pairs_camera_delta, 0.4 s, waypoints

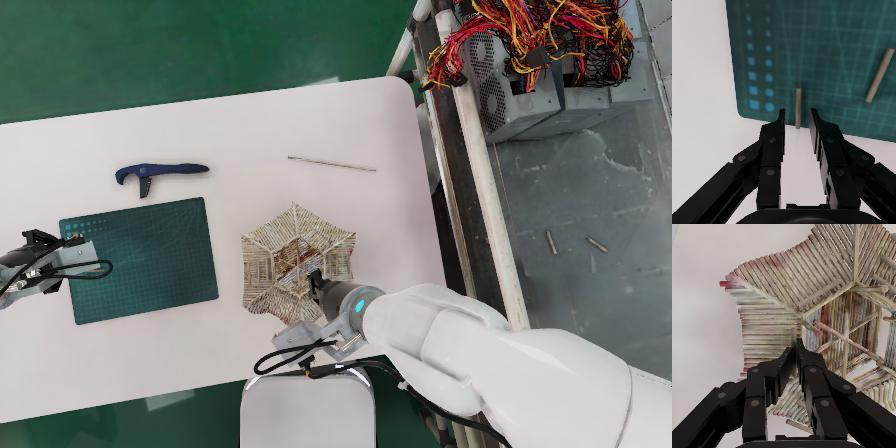R -34 127 717, -31 7 95, -54 -84 -11, 4. L -539 50 806, -20 -17 97, 18 96 20, 19. Camera 865, 7 -7 -100

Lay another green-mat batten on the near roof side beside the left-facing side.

R: position x=+0 y=+2 z=+1 rotation rx=-0.1 ry=+0.2 rz=+0.4 grip=-2 | L: position x=+2 y=-1 z=+0 rotation rx=-0.2 ry=+0.4 rz=+0.5 grip=+1
